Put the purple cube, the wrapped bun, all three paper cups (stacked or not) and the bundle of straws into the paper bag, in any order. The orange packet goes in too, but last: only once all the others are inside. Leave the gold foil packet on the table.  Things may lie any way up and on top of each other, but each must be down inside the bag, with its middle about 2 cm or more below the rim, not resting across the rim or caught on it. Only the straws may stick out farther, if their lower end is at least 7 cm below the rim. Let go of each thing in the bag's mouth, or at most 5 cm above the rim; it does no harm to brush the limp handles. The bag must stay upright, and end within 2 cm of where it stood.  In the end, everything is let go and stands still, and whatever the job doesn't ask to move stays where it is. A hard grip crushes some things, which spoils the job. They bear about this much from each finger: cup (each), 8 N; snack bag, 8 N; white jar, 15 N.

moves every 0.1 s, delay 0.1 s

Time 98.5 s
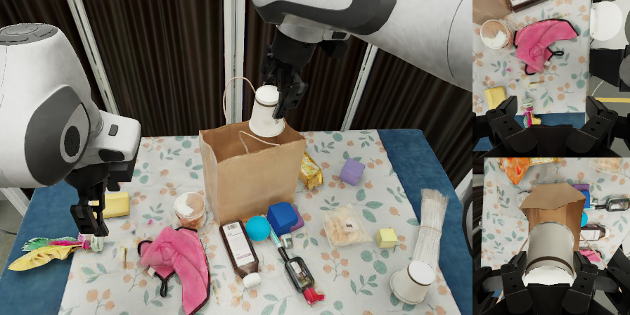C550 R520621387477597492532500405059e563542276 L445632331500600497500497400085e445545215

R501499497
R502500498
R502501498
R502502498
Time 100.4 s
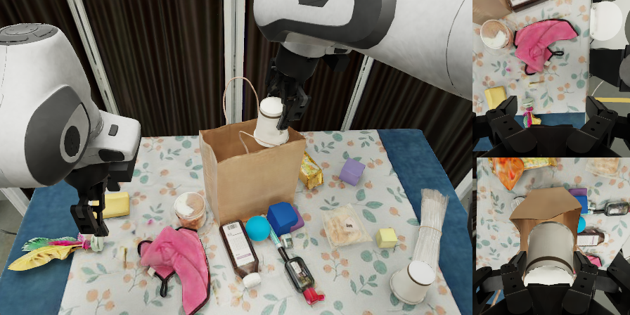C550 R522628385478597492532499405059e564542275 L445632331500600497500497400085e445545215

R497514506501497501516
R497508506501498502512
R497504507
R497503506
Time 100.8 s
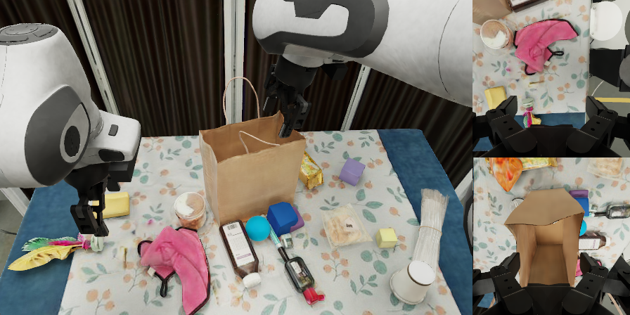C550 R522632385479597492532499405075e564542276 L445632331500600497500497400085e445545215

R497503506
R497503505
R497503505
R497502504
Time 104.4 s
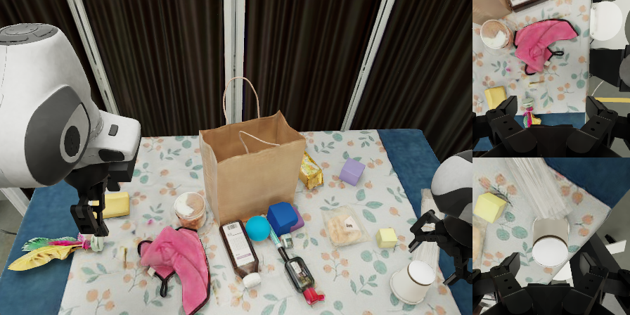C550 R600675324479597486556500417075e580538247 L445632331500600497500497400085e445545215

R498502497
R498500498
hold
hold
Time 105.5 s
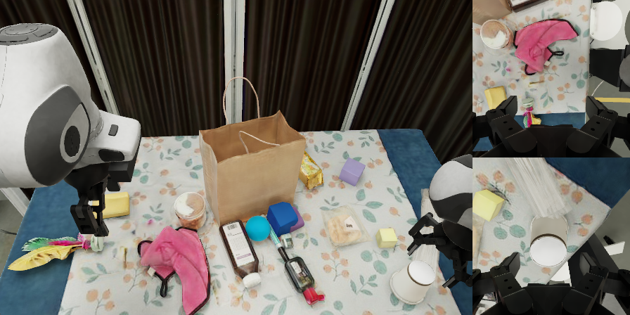C550 R599676323480597486557500418075e581538247 L445632331500600497500497400085e445545215

hold
hold
hold
hold
R498508500
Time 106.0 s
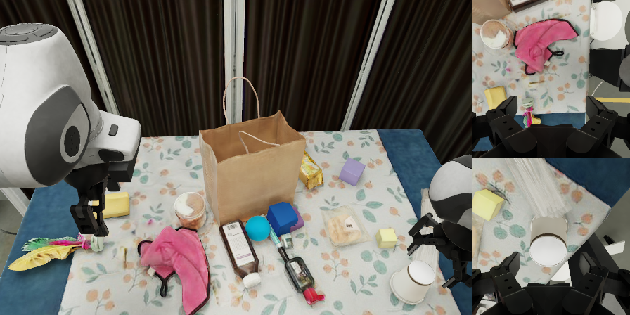C550 R599676323480597486557500418075e581538247 L445632331500600497500497400085e445545215

R495515500
R496522500
R497527501
R500527502500501500482
R502525502499500500482
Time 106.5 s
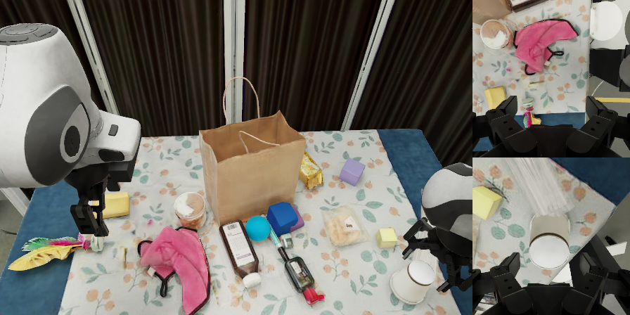C550 R597680322480597487557500418073e581538249 L445632331500600497500497400085e445545215

R503523502499499500487
R503521503
R503520503
R504520503
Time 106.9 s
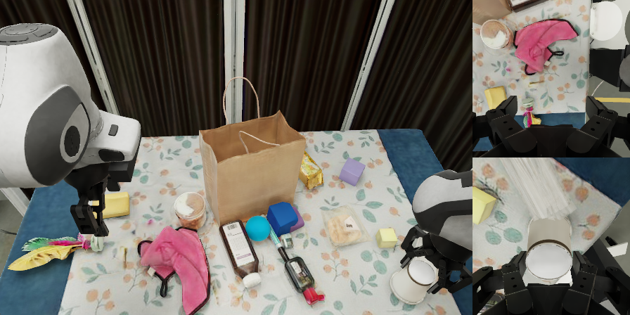C550 R597685322481597486556499417057e581538255 L445632331500600497500497400085e445545215

R504519503
R504518503
R504515503
R504512502
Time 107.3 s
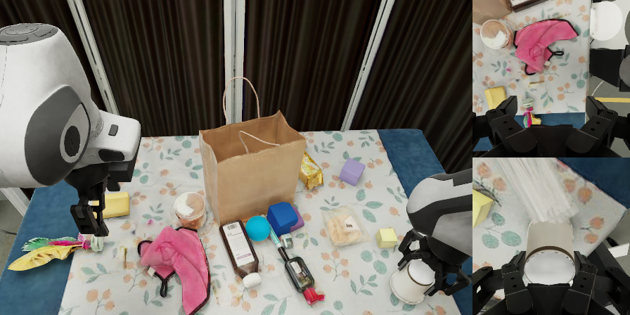C550 R597688322481597487556500417057e580538259 L445632331500600497500497400085e445545215

R504505502
R504498502
R504484502
R504470502
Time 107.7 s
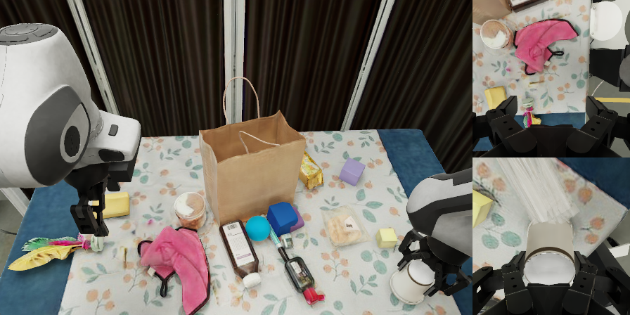C550 R597688322481597487557500418057e580538258 L445632331500600497500497400085e445545215

R504451503
R504436503
R494425511502502501500
R484419519
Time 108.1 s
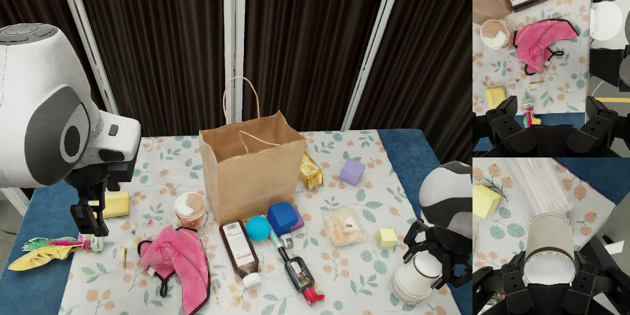C550 R597677323480597485557499418057e581538248 L445632331500600497500497400085e445545215

R469419530501504500500
R459422537500504499500
R449428545499506499500
R441434551499507501500
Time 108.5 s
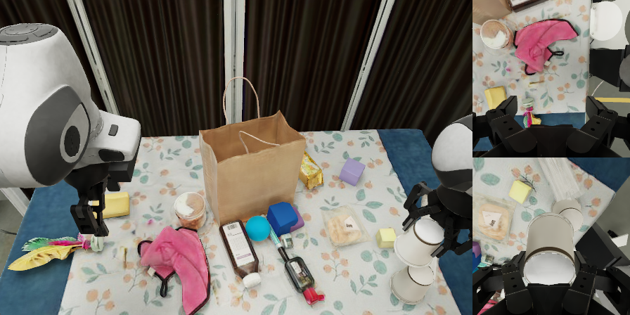C550 R589654330480597489554501416057e580540232 L445632331500600497500497400085e445545215

R437440555498508501500
R436445557497508502500
R435450560496508502500
R434455564496508502500
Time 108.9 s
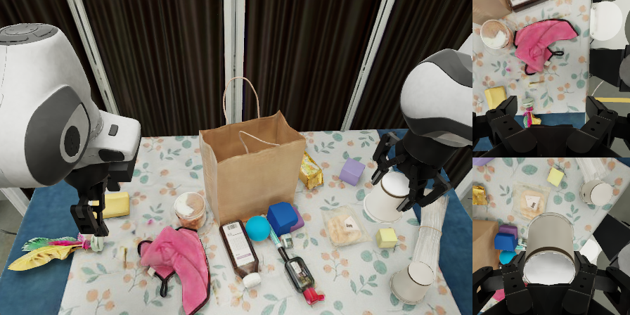C550 R570634344480598493547503412057e579539233 L445632331500600497500497400085e445545215

R431462568495508502500
R428468570495508502500
R425476572495507502500
R423482574495506502500
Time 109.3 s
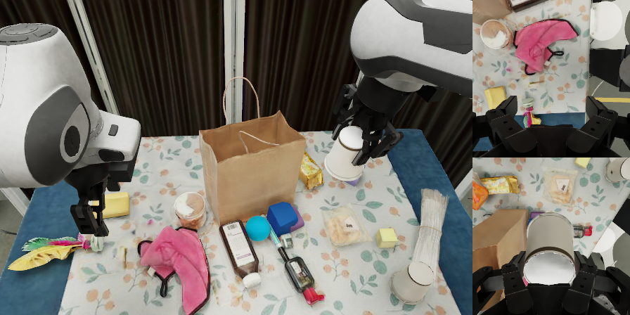C550 R550621360479598495538504408057e575538245 L445632331500600497500497400085e445545215

R426493571495504502500
R430502568495502502500
R443511556495500502500
R454515546495500503500
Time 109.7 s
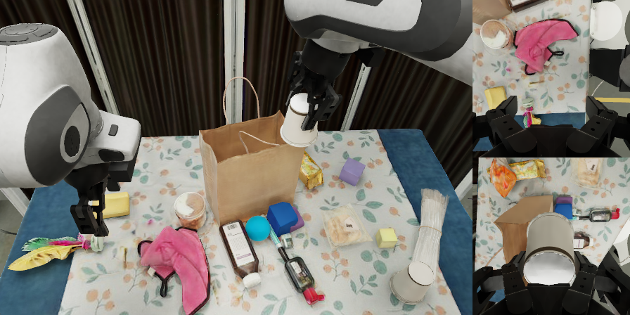C550 R530617376480598496533503406057e569538262 L445632331500600497500497400085e445545215

R469513532495499503500
R481508521496499503500
R487503512497499503500
R489501507497499503500
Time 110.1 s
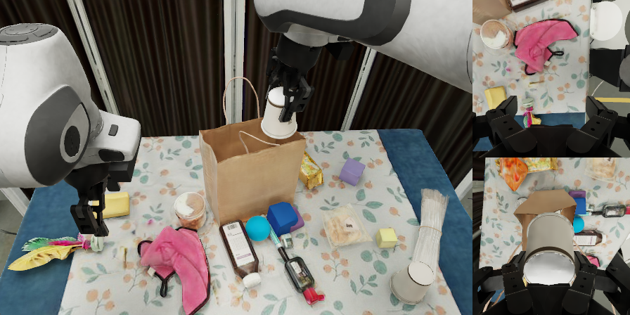C550 R522620384480598495533502406057e565541272 L445632331500600497500497400085e445545215

R490500505497499503500
R490501504497499503500
R491503505497499503500
R494504505498499502500
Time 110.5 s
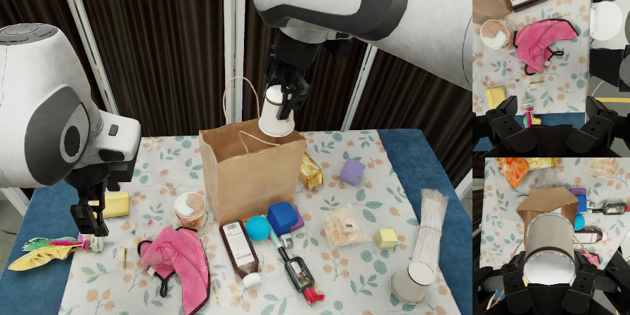C550 R521619385479598493533501406057e564541273 L445632331500600497500497400085e445545215

R497504504
R500502502
hold
R501498499
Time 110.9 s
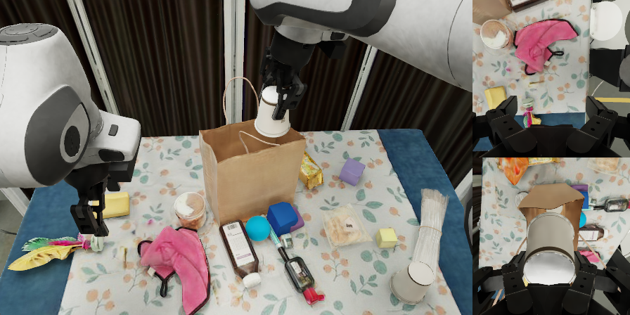C550 R519621386478597492533499406057e564542276 L445632331500600497500497400085e445545215

R501497498
R501498498
R500499497
R501499497
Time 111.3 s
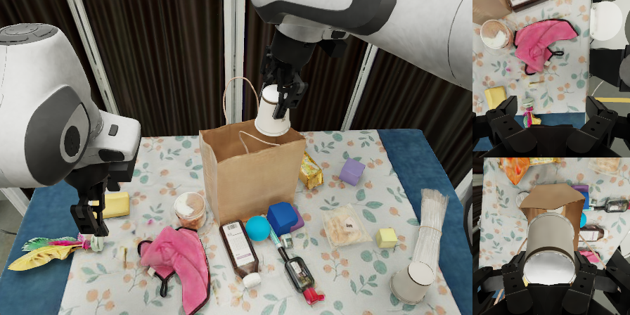C550 R519621386478597492534500406057e564542276 L445632331500600497500497400085e445545215

R501499497
R501499497
R501499497
R501499497
R501500497
R501501498
R501502498
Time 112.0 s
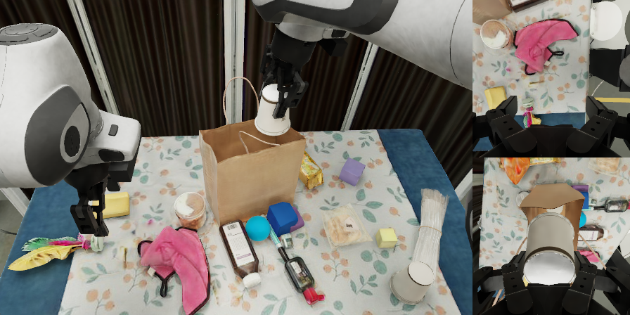C550 R519620386478597492534500406057e564542276 L445632331500600497500497400085e445545215

R501502498
R500502499
hold
hold
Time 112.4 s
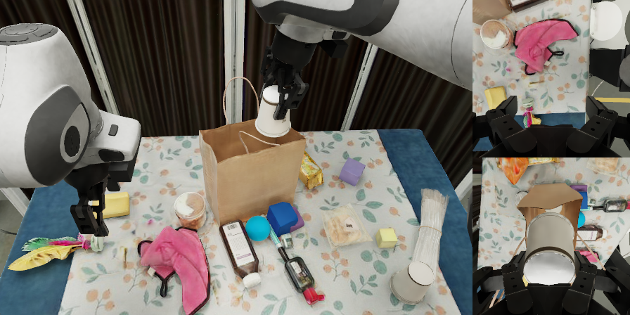C550 R520620385478597491534499406057e564542276 L445632331500600497500497400085e445545215

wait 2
R498508500
R497515498
R497522498
R497526498
R497526499
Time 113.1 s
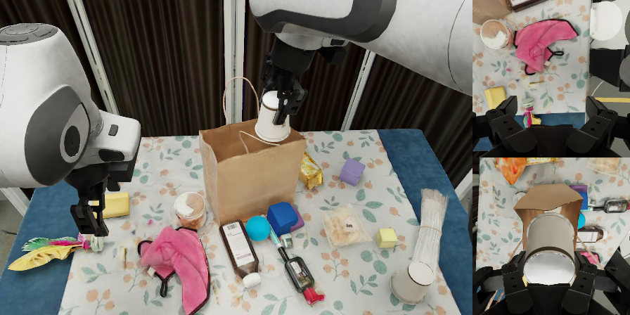C550 R520624385478597491534499406057e564542275 L445632331500600497500497400085e445545215

R497526501
R497518503501500501518
R497511504501500501518
R497506505501500501514
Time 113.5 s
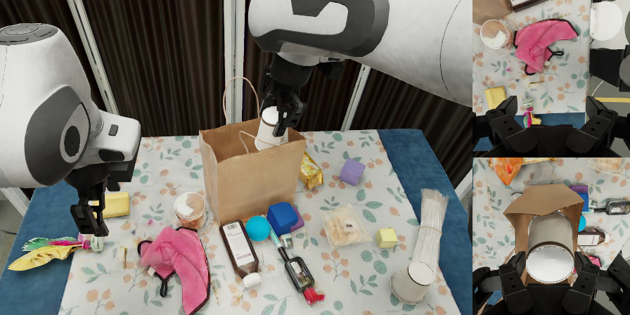C550 R520630383478597491534499406066e564542275 L445632331500600497500497400085e445545215

R497503505500500500505
R497503505
R497503505
R497503505
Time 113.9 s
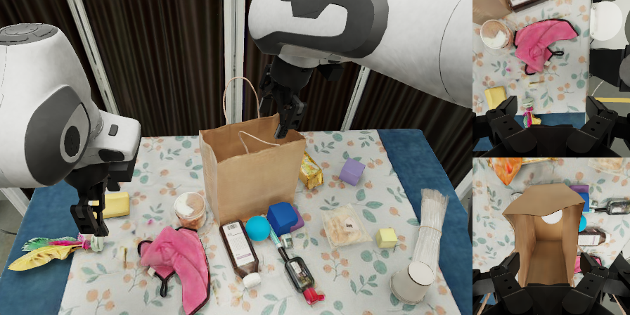C550 R520631383478597492533500406075e564542275 L445632331500600497500497400085e445545215

R497502505
R498502505
R498501504
R498499504
R499498503
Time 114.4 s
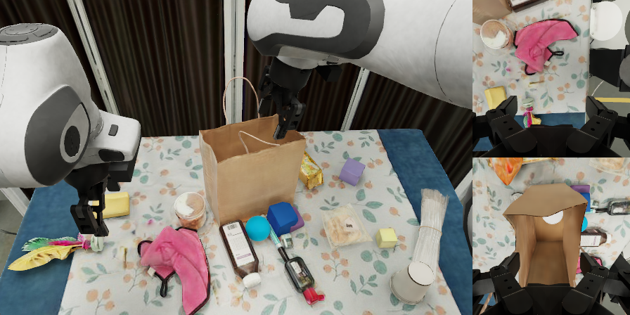C550 R519632384478597492533500406075e563542276 L445632331500600497500497400085e445545215

R499498502
R503494499
R506491496
R518490485
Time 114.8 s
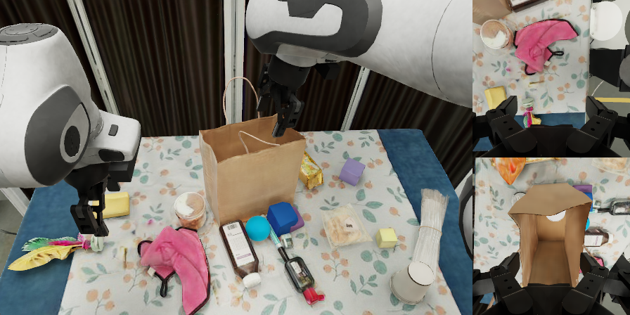C550 R519631385477597492534500406075e563542277 L445632331500600497500497400085e445545215

R531490473
R552495454499499500500
R569501437500497500500
R579511423500495500500
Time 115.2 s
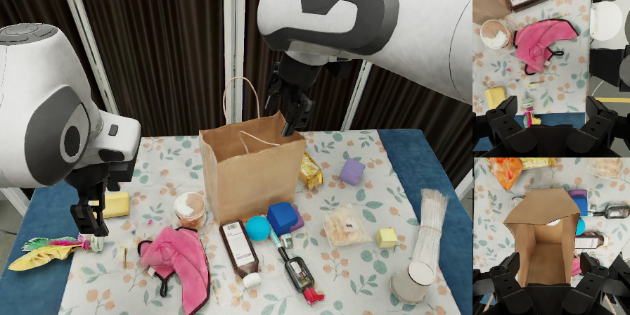C550 R526630383477597492534500406075e565541273 L445632331500600497500497400085e445545215

R581518415500494500500
R579526414500492499500
R577532415501491498500
R573539419502490498500
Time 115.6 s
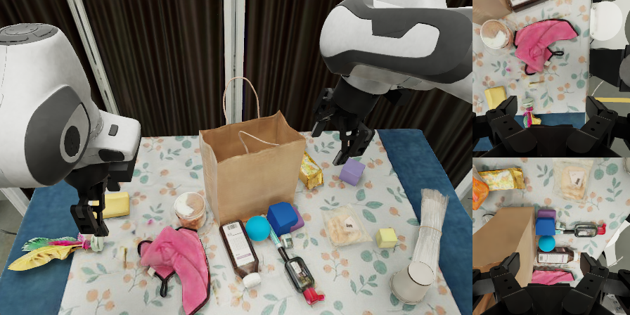C550 R550635365477597489539499408075e572538258 L445632331500600497500497400085e445545215

R571543422503490499500
R568547424503490499500
R566550426503489499500
R562554429502490499500
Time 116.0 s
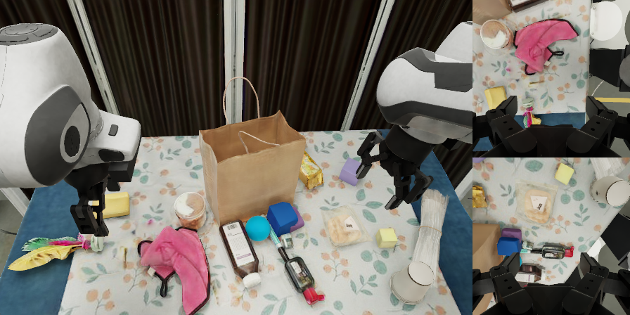C550 R572647347478597487547499412075e576537246 L445632331500600497500497400085e445545215

R559558431502490499500
R551560439502491499500
R543560446502493499500
R528553460501495499500
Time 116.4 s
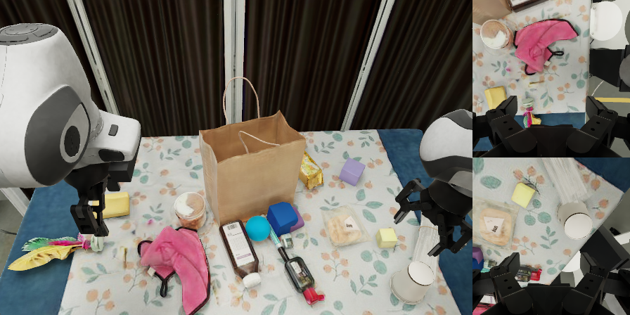C550 R592663331478597487553500415075e579538243 L445632331500600497500497400085e445545215

R517547472500496498500
R508532482500496498500
R503520488499496498500
R500511491499497499500
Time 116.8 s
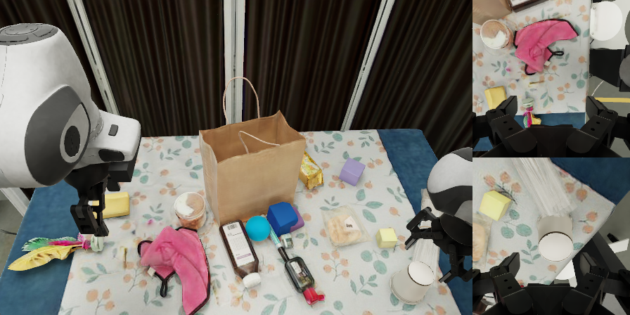C550 R598675325479597487555501416075e580538247 L445632331500600497500497400085e445545215

R499506492
R499504493
R499504493
R499504493
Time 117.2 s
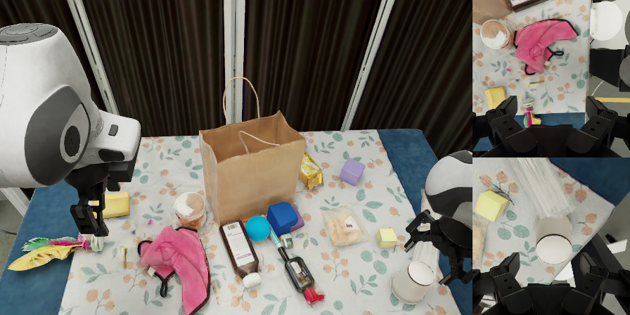C550 R598676324479597486556500417075e580538248 L445632331500600497500497400085e445545215

R499504493
R499502495
R499500497
hold
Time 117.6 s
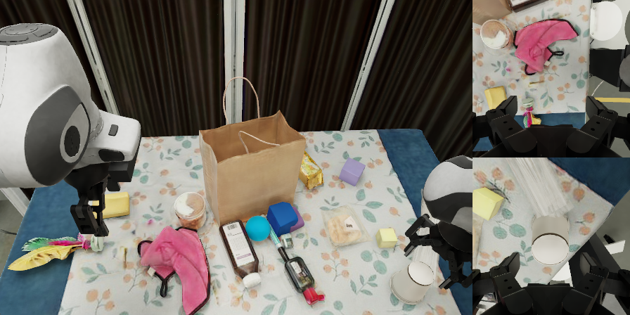C550 R598677323480597485557499418075e580538248 L445632331500600497500497400085e445545215

R499498501
R499498501
R499498501
R499498500
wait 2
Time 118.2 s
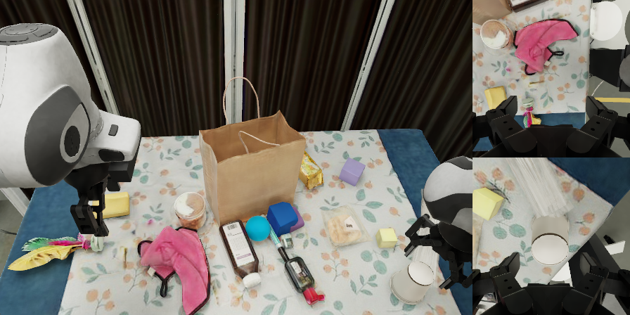C550 R598677323480597486557500418075e580538248 L445632331500600497500497400085e445545215

hold
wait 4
R499508500
R498516499
R499522500
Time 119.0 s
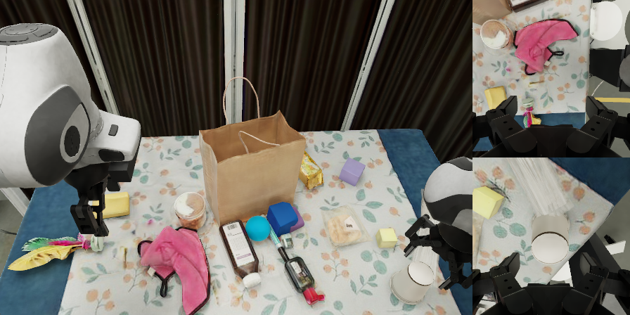C550 R598677322480597486557500418075e580538248 L445632331500600497500497400085e445545215

R500528500
R501527502500500500480
R501525503499501500480
R502523503499501501484
